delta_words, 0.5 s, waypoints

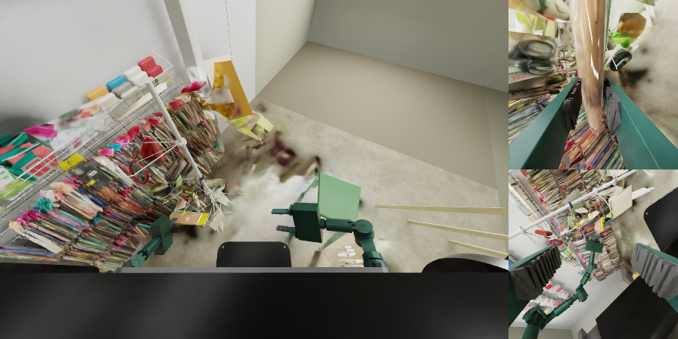R 96 708 185, -88 44 20, 27 79 -56, 80. L -433 953 238, 2 73 68, 1 68 -73, 24. Base. Camera 1589, 0 86 51, 100 0 0

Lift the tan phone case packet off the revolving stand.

R right 0 tipaway 0 L left 1 up 1 near 3 tipaway 0 close 24 B500500500
